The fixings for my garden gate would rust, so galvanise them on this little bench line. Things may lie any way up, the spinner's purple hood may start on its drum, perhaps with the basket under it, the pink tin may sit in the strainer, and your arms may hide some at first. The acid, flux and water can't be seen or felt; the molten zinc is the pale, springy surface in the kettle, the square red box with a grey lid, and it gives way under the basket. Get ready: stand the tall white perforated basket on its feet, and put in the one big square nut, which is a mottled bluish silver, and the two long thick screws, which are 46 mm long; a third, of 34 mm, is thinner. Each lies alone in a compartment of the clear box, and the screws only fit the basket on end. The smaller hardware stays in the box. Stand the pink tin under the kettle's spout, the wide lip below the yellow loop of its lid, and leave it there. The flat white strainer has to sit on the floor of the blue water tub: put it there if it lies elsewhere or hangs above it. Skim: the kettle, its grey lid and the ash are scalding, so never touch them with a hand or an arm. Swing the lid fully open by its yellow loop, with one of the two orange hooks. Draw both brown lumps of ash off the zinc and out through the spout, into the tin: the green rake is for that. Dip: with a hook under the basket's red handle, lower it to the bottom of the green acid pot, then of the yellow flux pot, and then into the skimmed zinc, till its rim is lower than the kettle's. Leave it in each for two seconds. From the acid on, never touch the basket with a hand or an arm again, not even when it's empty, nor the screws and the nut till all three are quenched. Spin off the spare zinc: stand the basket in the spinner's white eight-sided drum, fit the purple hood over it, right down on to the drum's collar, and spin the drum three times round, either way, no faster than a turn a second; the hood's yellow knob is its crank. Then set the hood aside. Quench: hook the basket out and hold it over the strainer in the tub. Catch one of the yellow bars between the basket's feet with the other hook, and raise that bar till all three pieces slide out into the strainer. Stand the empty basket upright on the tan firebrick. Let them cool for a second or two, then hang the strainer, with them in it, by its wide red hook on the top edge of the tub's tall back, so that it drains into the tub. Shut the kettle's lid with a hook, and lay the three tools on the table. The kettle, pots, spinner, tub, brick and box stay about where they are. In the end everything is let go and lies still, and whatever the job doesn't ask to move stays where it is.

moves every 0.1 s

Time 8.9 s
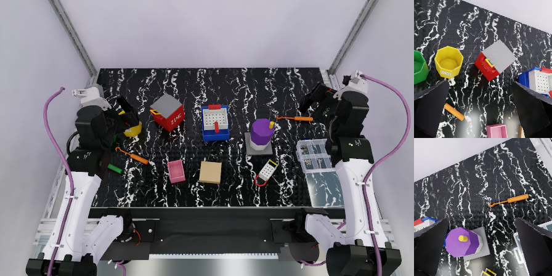C560 R585664381507532594594530483086 L431669377498532595595470512086

R491507500501495494485
R482514501503491489485
R474522501503487485482
R468519501505485483492
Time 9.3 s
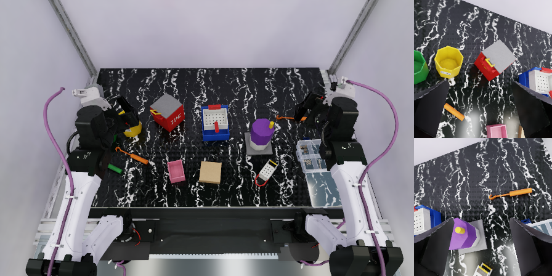C560 R579673380501536593597524490068 L431669377498532595595470512086

R469513503507485484484
R470512503507486484488
R471514503506486485484
R473515503505488487491
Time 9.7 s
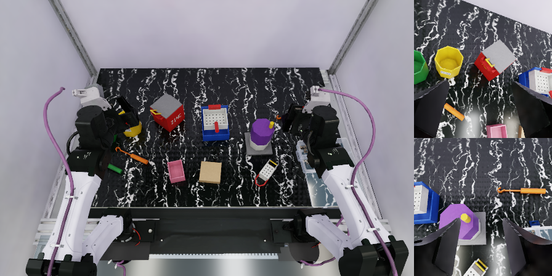C560 R569682379490537592599511506049 L431669377498532595595470512086

R479511504505490489494
R484508504504493492500
R487506505504494493500
R488506504503495495500
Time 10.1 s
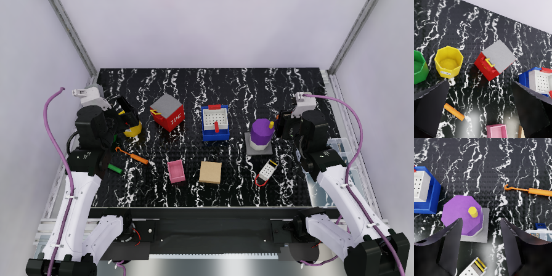C560 R564687379485539591599504515046 L431669377498532595595470512086

R489506503503496496500
R491504503502497496500
R492502503503497497500
R493501503503497497500
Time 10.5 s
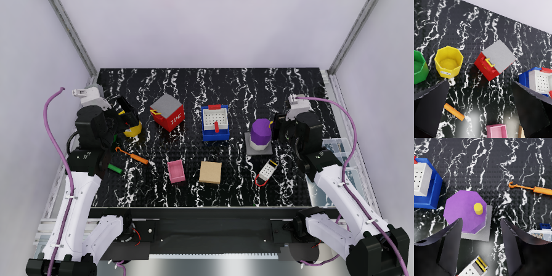C560 R561690379483540590598502518046 L431669377498532595595470512086

R493502503503497497500
R495497503503498498500
R496493503504499499500
R498491504504499500500
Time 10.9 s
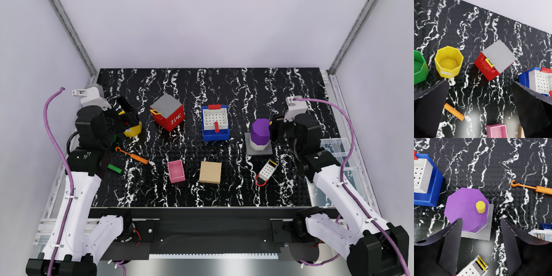C560 R560692378482541589598501520046 L431669377498532595595470512086

R498491504504499500500
R498491504504499500500
R498491504504499500500
R498491504504499500500
R498491503504499500500
R498492503503499500500
R498494502
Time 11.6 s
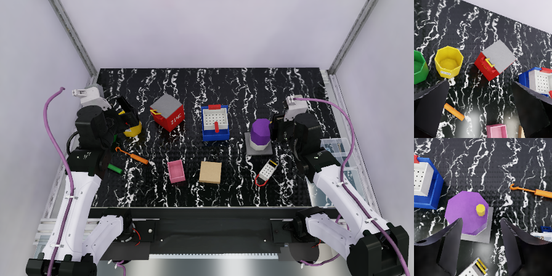C560 R560691379482539590598500520046 L431669377498532595595470512086

R498496501
R499496500
R499497500
R499498500
R499498500
R499498500
R499498500
R500498500
R500498500
R500498500
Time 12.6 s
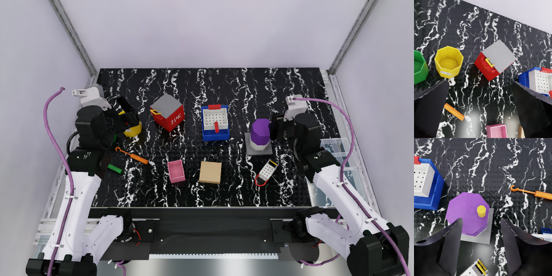C560 R560690379481538590598500520046 L431669377498532595595470512086

hold
hold
hold
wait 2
R498505511503500501500
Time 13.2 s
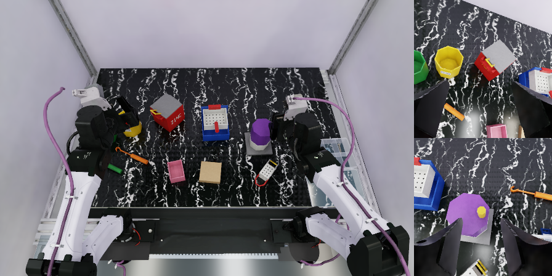C560 R560690379481538591598500520046 L431669377498532595595470512086

R496510521506499501500
R496511521506499501500
R498522518503499500500
R500527512
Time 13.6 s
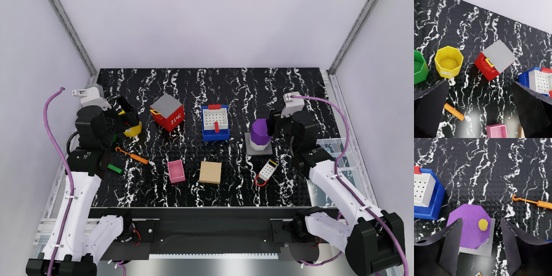C560 R558691385480533592598500521046 L431669377498532595595470512086

R500527510500499499500
R501524507
R502523504498500499500
R503521502497500499500
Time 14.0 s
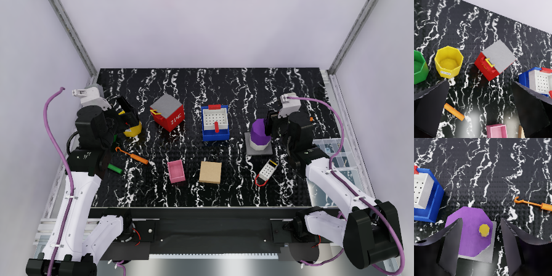C560 R557695387479533592598500522046 L431669377498532595595470512086

R504523500496500499500
R504527499495500498500
R504527498495500498500
R504527498495500498500
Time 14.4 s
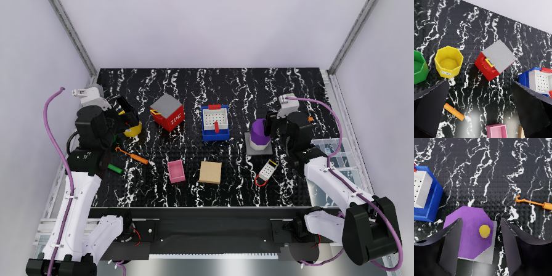C560 R557697388479534592598500522046 L431669377498532595595470512086

R505524498495500498500
R504520497496500499500
R503517496496501499500
R503516496497501499500
R503516496496501499500
R504516496496501499500
R504516496496501500500
R504516496496501500500
R504516496496501500500
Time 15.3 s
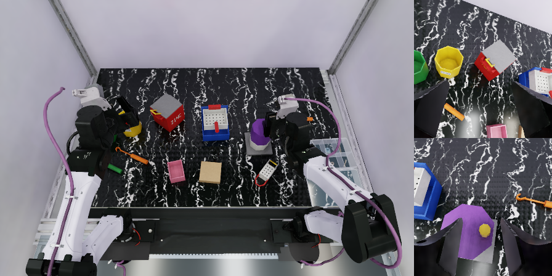C560 R557699388479535591598500522046 L431669377498532595595470512086

R504515497497501499500
R502512497
R502506499
hold
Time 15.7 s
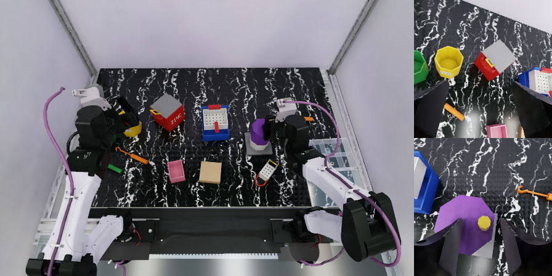C560 R557703386480539590598499522046 L431669377498532595595470512086

R500497502
R500498501
R501498501
hold
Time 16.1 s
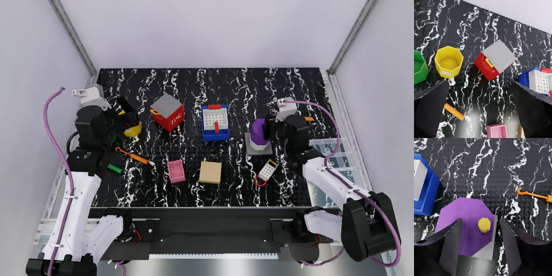C560 R557702387480538590598500522046 L431669377498532595595470512086

hold
hold
R501500500500500500460
R501500500500500500460
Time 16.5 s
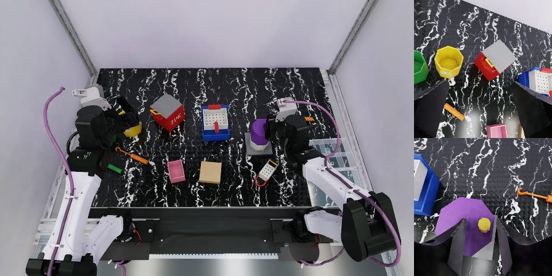C560 R558702387480538591598499522025 L431669377498532595595470512086

R501500500500500500466
R498501499499499500487
R498501499499499500487
R498500499499499500487
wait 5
R499496499501499501490
R500492498502500501490
R500491497
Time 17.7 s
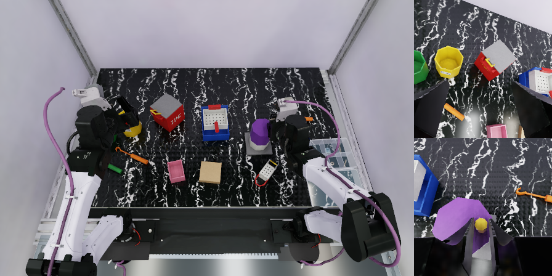C560 R558702387480538590598499522015 L431669377498532595595470512086

R501491496503500501490
R501488497504500501490
R501486498505500502490
R501486499506500502490
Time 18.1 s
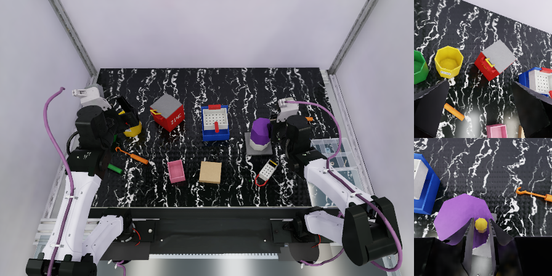C560 R558701386480537590598500522015 L431669377498532595595470512086

R501486500506501502490
R501488500505501501490
R501490501505501501490
R501491501504501501490
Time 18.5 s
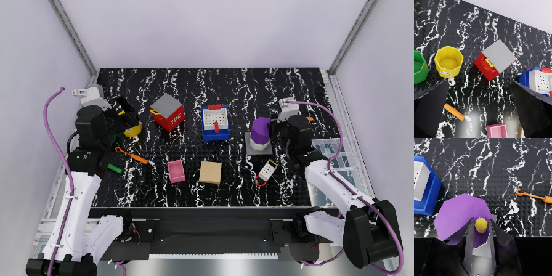C560 R558700385479536591597500522015 L431669377498532595595470512086

R502492501504501501490
R502492501504501501490
R502492501504501501490
R501492501504501501490
R501494501503501501490
R501496502
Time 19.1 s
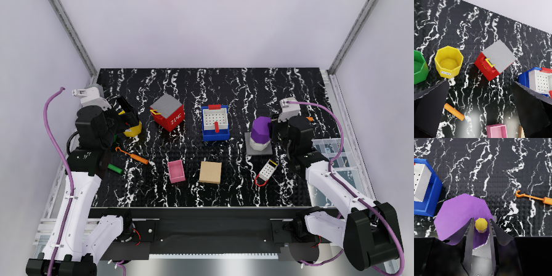C560 R558699385479535591597500522015 L431669377498532595595470512086

R501497502
R500497502
R500498502
hold
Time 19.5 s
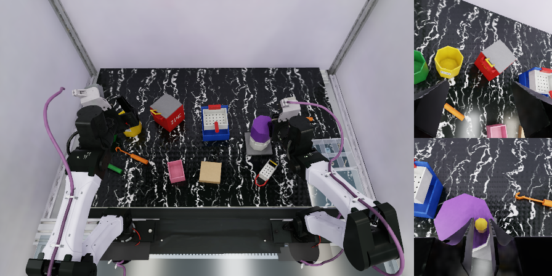C560 R558698386479533592597500522015 L431669377498532595595470512086

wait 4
R501496501
R500490503
R500487503
R500485502
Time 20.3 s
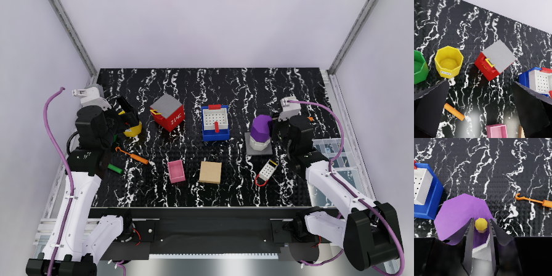C560 R557697386479533592598500522015 L431669377498532595595470512086

R500485502
R500488501
R500487500
R500485500498500499490
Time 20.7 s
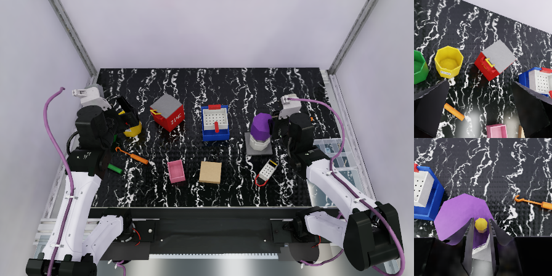C560 R557695386479533592598500522015 L431669377498532595595470512086

R500481501
R500479501
R500478501497500499490
R501479500495500498490
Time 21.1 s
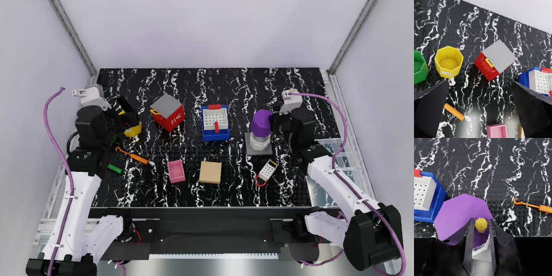C560 R557690387479534592598500522015 L431669377498532595595470512086

R501477500495500498490
R501477500495500498490
R501481498494500498490
R502483497494500498490
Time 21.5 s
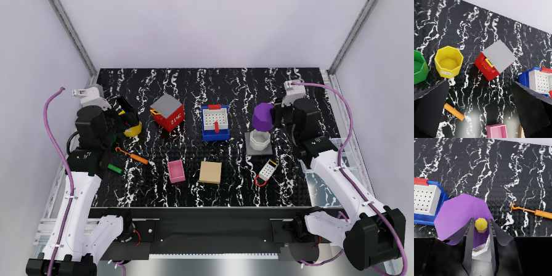C560 R557682388479534592598500522015 L431669377498532595595470512086

R502490496495500498490
R502497496496500499490
R502502496496500499490
R502502497496500499490
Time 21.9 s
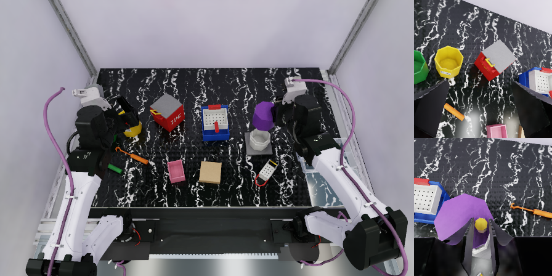C560 R557679388479536591598500522015 L431669377498532595595470512086

R502500497
R502499498
R501498499
R501497500
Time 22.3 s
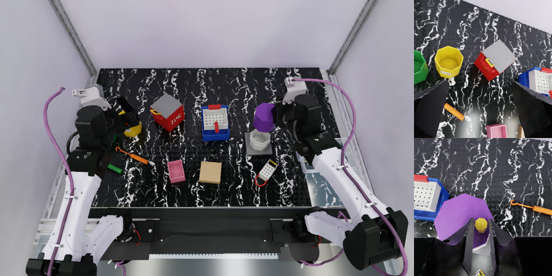C560 R557680387480538590598500522015 L431669377498532595595470512086

hold
hold
hold
hold
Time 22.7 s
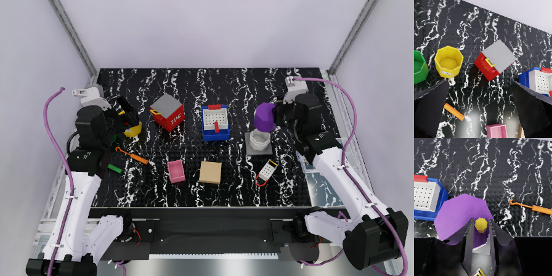C560 R558679387480539590598500522015 L431669377498532595595470512086

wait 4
R496498515503502501490
R492496530504504501490
R490495538505505502490
R489497543505506502490
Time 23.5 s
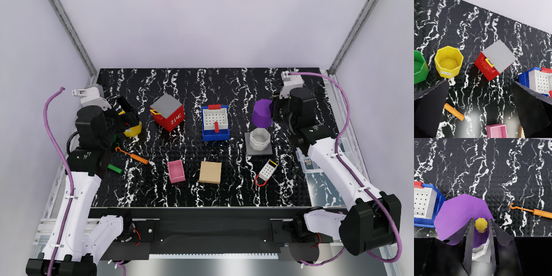C560 R557682393482540590598500520015 L431669377498532595595470512086

R488498543505507502490
R489495533506505502490
R489498535505506501490
R490501536505507501490
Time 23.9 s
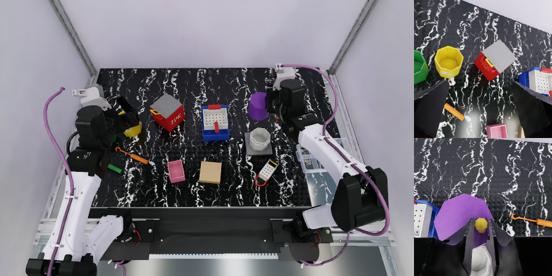C560 R554685405487541590599500514015 L431669377498532595595470512086

R490498532505507501490
R490502535505508501490
R492504535506510501490
R493499531506509501490
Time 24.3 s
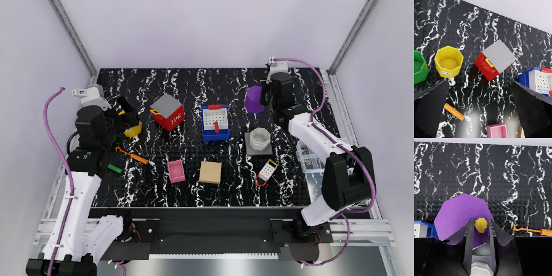C560 R552689416494540591600499507015 L431669377498532595595470512086

R493504533508511502490
R493510532508513503490
R494504526508511503490
R496515515507511502490
